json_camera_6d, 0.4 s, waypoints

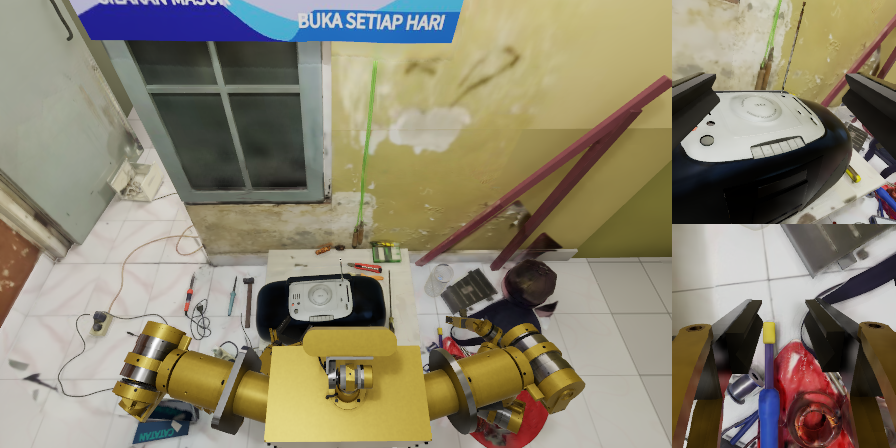R 539 437 1652, 3 18 98, 100 9 -5, 33. L -128 355 1318, 49 -63 60, 85 22 -47, 87. Camera 1787, 1 -56 -83
{"right": {"position": [0.539, 0.437, 1.652], "rotation": [0.093, -0.980, 0.175, 0.995, 0.085, -0.050], "gripper": 0.033}, "left": {"position": [-0.128, 0.355, 1.318], "rotation": [-0.169, -0.743, -0.647, 0.855, 0.216, -0.472], "gripper": 0.087}}

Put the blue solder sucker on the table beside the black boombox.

{"right": {"position": [0.517, 0.446, 1.678], "rotation": [0.095, -0.983, 0.159, 0.995, 0.094, -0.018], "gripper": 0.035}, "left": {"position": [-0.128, 0.354, 1.318], "rotation": [-0.170, -0.742, -0.649, 0.855, 0.217, -0.472], "gripper": 0.088}}
